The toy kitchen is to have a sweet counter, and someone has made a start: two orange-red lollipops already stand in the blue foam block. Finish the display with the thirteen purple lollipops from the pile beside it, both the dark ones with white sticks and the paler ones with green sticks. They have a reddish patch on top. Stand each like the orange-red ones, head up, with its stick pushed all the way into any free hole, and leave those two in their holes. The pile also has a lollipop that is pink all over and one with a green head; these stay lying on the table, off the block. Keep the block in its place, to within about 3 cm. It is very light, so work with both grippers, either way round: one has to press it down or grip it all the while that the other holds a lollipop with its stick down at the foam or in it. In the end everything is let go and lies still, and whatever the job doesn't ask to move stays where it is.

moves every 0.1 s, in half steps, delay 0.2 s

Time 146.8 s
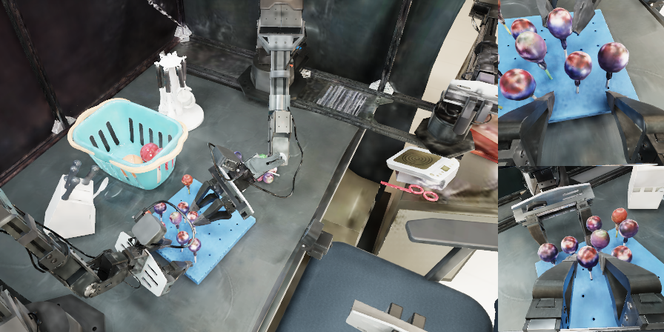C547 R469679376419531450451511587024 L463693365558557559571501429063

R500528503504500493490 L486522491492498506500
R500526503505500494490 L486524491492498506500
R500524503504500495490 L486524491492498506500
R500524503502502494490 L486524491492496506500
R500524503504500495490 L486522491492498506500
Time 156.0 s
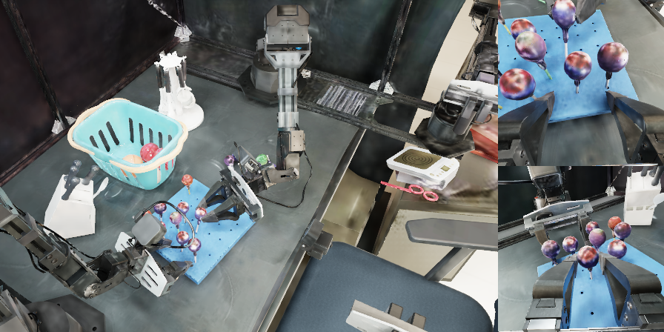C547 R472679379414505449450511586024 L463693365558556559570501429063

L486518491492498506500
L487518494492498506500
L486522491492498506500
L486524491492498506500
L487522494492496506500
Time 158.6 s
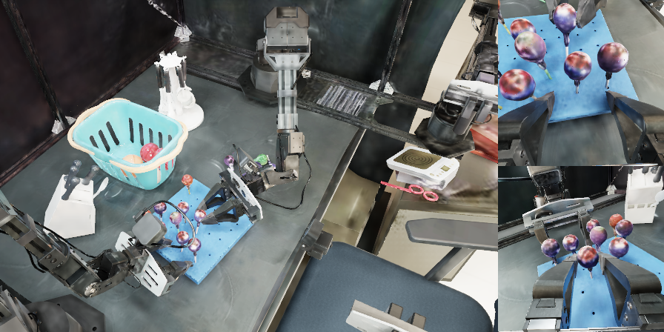C547 R472680379414505449450513585024 L464693365558557558570501429063

R498506499509498489490 L485522493492496506500
R491506495514500480490 L486522491492498506500
R486510491517500473490 L486522491492498506500
R485514493517502470490 L485522493492496506500
R487516494517502470490 L486524491492498506500
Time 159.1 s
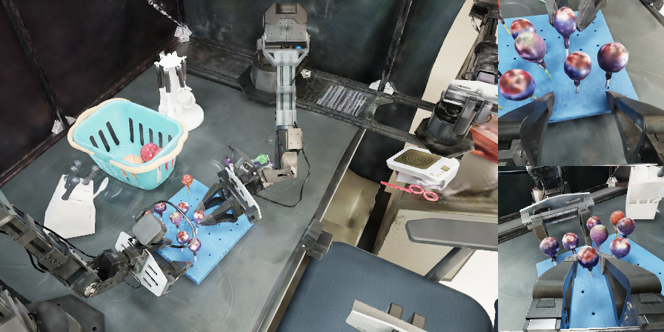C547 R471681378416517449450511586024 L464693365558557558570501429063

R493506496508500481490 L485524493492498506500
R494504501503500490490 L487522494492496506500
L486520491492498506500
L488518493492498506500
L487520494492496506500
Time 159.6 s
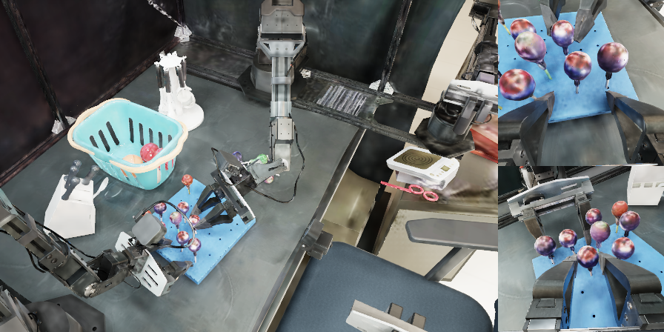C547 R469683377418530451452511587024 L464693365558557559570501429063

R499504502 L486522491492496506500
R500504503 L485522493492496506500
R499504502 L485526490491498508500
R502504501 L486524491492498506500
R502498501501500496514 L486524491492498506500
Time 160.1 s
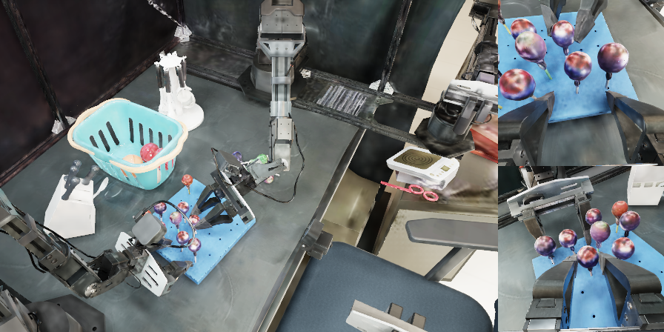C547 R469683377418530451452511587024 L464693365558557559571501429063

R499492502501500496509 L485522493492498506500
R517476514500496497506 L485522493492498506500
R538458520499492502500 L486520491491498508500
R558446530480482483500 L486520491491496508500
R575444531461472465500 L486520491491498508500
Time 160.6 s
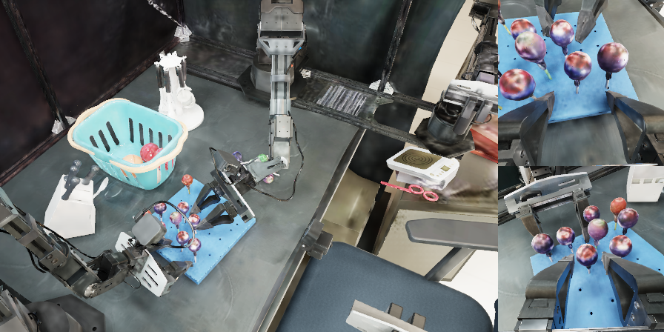C547 R470681379419532451452511587033 L464693365558557559571501429063

R580446535455468442500 L485522493492498506500
R578456541455468429500 L484524492492498506500
R572464541462476417500 L486522491492498506500
R561476542473482410500 L486522491492498506500
R555486540485490408500 L486522491492498506500
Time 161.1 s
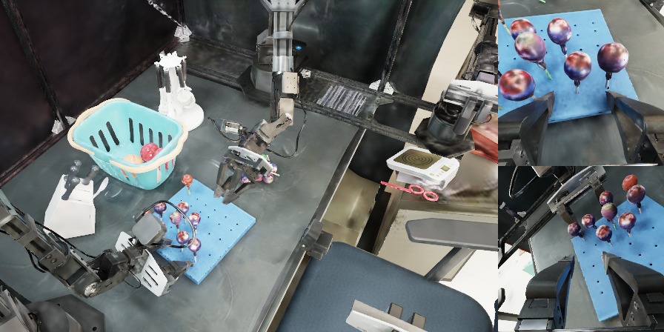C547 R486671385449541425456562565033 L464693365558557559570501429063

R554494542494494407500 L484524492492496506500
R554502539505500409500 L486522491492498506500
R548508539517504413500 L486522491492498506500
R541510539526510421500 L486522491492498506500
R521506531524508452500 L486520491492498506500
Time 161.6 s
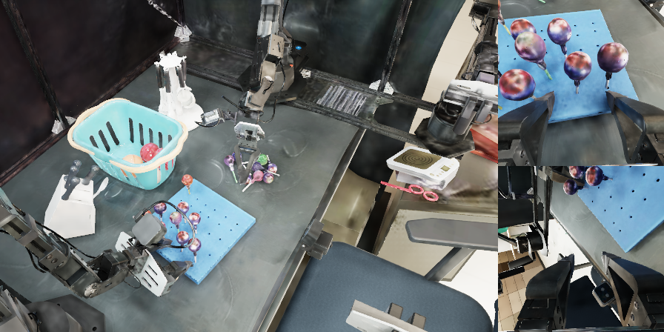C547 R498669393488561421514579559033 L464693365558557559570501429063

R516502531530510457500 L485522493491496508500
R499504533542526449500 L485522493492496506500
R481504539555538442500 L486520491492498506500
R461506535567548454500 L485520493492498506500
R454514534573554462500 L486520491492498506500
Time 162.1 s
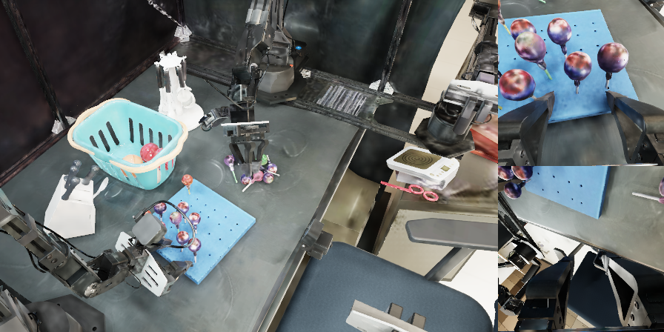C547 R500669401509580441558544569033 L464693365558557559571501429063

R456518541576558477500 L486520491492498506500
R458522551577562488500 L485520493492496506500
R475528562573560503500 L485520493492496506500
R493530569568556512500 L486520491492498506500
R512530564556544517500 L484520492492498506500
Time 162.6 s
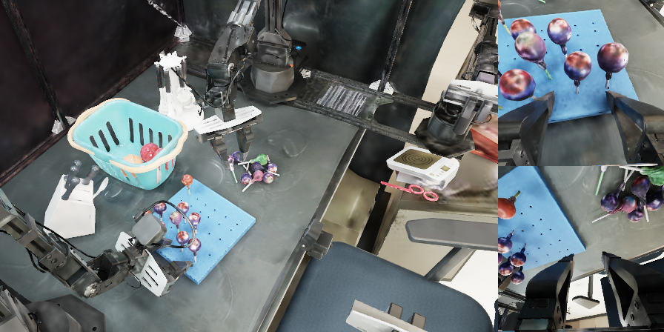C547 R490672411508599488592497539033 L464693365558557559571501429063

R523530557548534521500 L484522492491498508500
R518520535529518516500 L486520491492498506500
R513512516513504506500 L486522491492498506500
R506508505 L486524491492498506500
R506508505 L485524493492496506500
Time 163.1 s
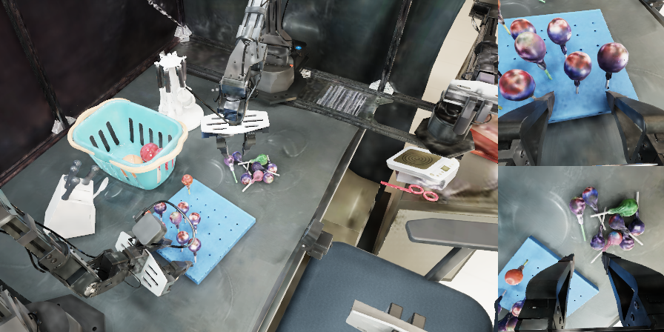C547 R492676421497599515599501514033 L464693365558557558570501429063

R506508505 L486522491492496506500
R505508504 L485520493492496506500
R503506503 L486522491491498508500
R503506503 L486522491492498506500
R504502501 L485524493491498508500
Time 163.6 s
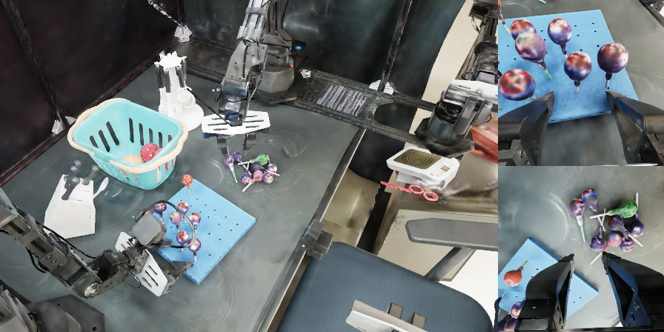C547 R492676422497599516599500514033 L464693365558557559571501429063

R504502501 L485522493492498506500
L486522491492498506500
L485518493492496506500
L486520491491498508500
L486520491492498506500
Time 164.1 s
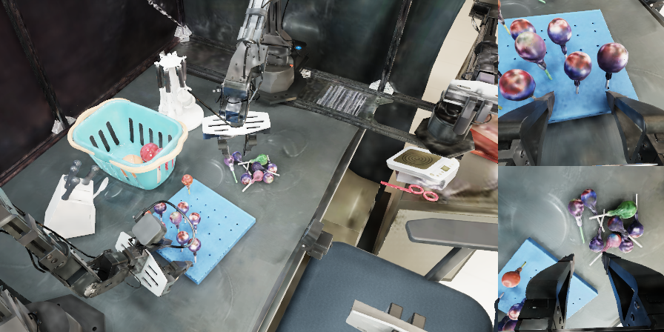C547 R492677422497599517599500515033 L464693365558557559571501429063

L485522490492498506500
L486522491492498506500
R491508529487500497510 L486524491492498506500
R486514555472500493510 L486524491492498506500
R475512562450504495506 L486524491492498506500
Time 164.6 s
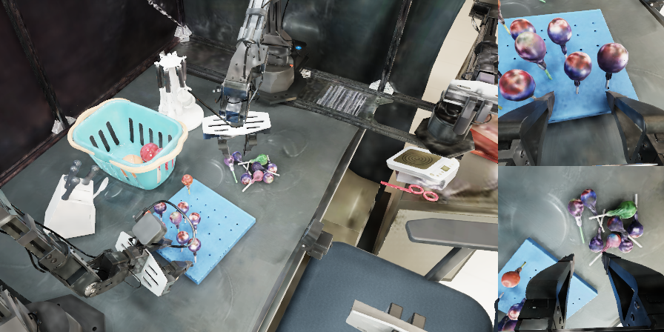C547 R493678423498599516599499516037 L464693365558557559571501429063

R468514564439506499500 L485522493492496506500
R472530550444506506500 L486520491492498506500
R478542536453506510500 L487518494492498506500
R484558513471504507500 L486520491491498508500
R488564493483502504500 L486520491492498506500
